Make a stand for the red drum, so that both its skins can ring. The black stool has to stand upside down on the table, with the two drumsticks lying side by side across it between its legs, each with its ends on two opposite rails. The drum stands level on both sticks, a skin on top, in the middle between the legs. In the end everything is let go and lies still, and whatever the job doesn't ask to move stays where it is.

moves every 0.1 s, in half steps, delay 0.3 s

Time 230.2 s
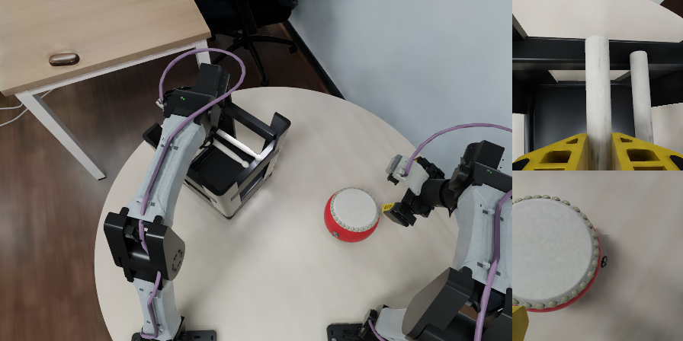C560 R577682336460579546554480582093 L458669374473584547562478575013

R493604475521490512500 L497498496
R466602495520490516500
R453594510520490518500
R453568522520494518500
R457550527518494517500
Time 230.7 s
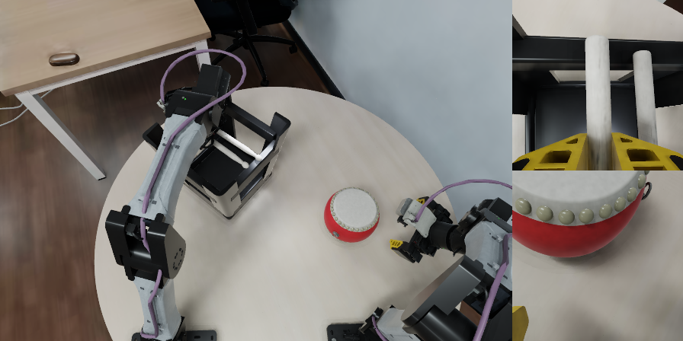C560 R583704324457575550554477581093 L458670374473585546562479575013

R462530524513496516500
R469518519508498517500
R476508511501500516500 L500496502
R478504504497500517500 L500496502
R477504497493500518500 L500496502
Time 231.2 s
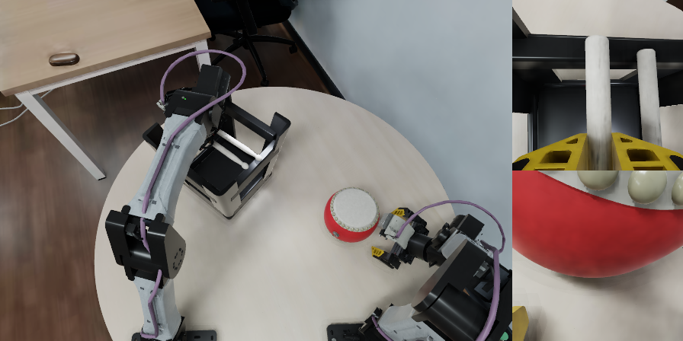C560 R577718326452568556552470580093 L458670374472585545562480576013

R476506493491500518500
R476508491489500518500
R473508489489500518500
R478506490491500516500
R484502491492500512500
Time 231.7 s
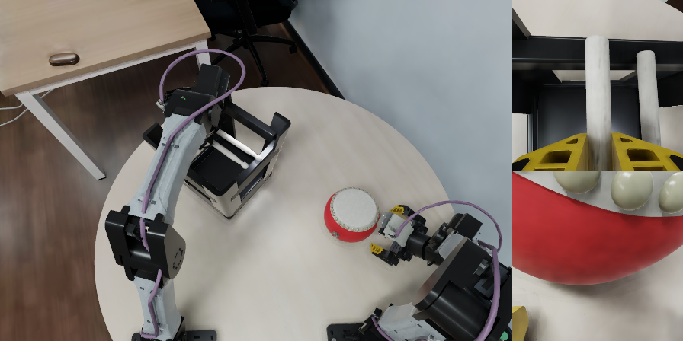C560 R577718328452565559551467579093 L457669374472585545562480576013

R491500494495500507500
R493500495 L502500502500500500504
L500500502500500500490
hold
L500504500
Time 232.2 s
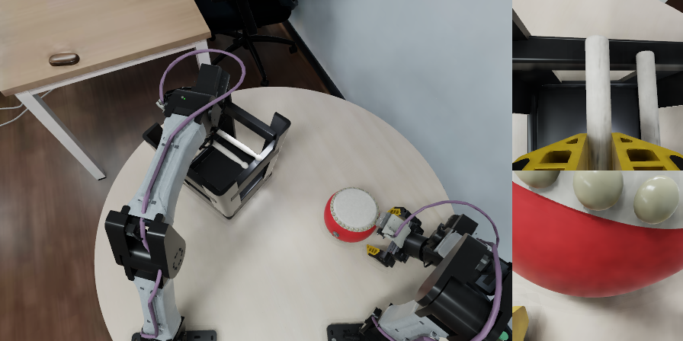C560 R575718327448564557554473580093 L457669374472585545562480576013

L500504500
L500504500
hold
L502500498500500500504
L500500498500500500490
hold
